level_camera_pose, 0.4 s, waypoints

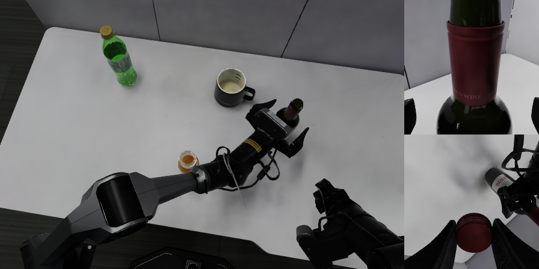R 236 596 73, -3 88 47, -56 -41 72, 30. L 214 710 293, 71 23 67, 69 -1 -72, 99. Camera 864, 0 94 33, 100 0 0
R559649268497588547444459572030 L553677323571523567569499428099

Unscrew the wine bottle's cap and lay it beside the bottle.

R559649268498588547444460572000 L540681311570532563567500426099
